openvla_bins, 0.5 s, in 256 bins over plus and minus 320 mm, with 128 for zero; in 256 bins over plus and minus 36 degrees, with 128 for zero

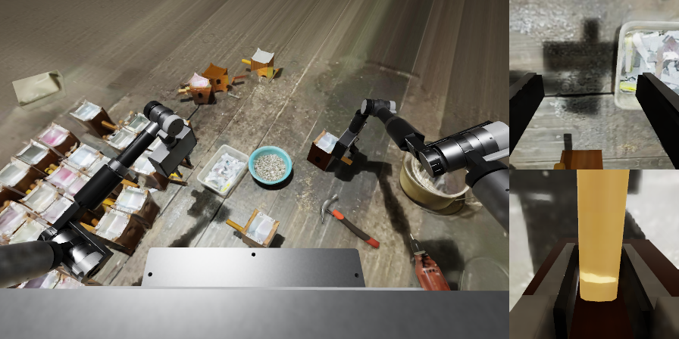R 363 -61 1041, 0 49 87, -64 67 -37, 18. L -250 -1 859, 0 49 87, 51 -75 42, 48. Base. Camera 974, 0 -49 -87

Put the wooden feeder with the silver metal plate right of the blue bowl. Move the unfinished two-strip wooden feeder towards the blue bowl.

128 129 130 128 128 129 166 128 128 128 128 128 128 148 128 128 128
